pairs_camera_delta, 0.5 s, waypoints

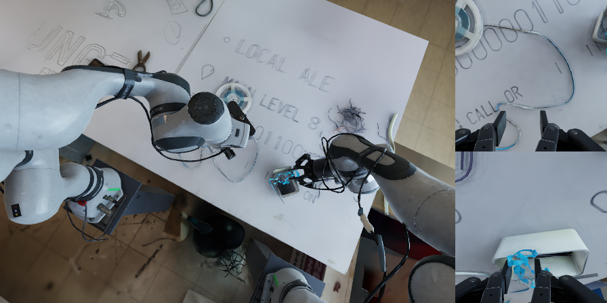R 267 95 897, -63 25 74, 10 97 -23, 32. L -15 -22 765, 8 18 98, 53 82 -20, 46. Camera 943, 0 -23 -97

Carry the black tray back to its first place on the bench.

R: position x=+21 y=-5 z=-23 rotation rx=+0.9 ry=+3.2 rz=-1.6 grip=+10 | L: position x=+0 y=+0 z=+0 rotation rx=-0.2 ry=-0.1 rz=-0.1 grip=-1
